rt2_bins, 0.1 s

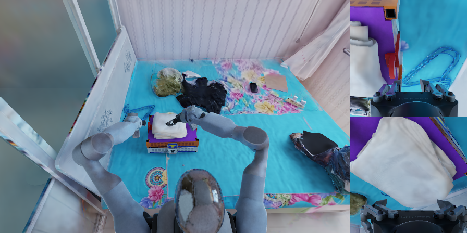R 700 85 295, 51 50 -70, -70 71 0, 103. L 709 302 258, 65 0 -76, -1 100 0, 38. Camera -120 66 1236, 67 -1 -74, -2 -100 0

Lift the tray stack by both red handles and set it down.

0 130 105 119 128 130 106 0 129 120 127 128 140 128 180
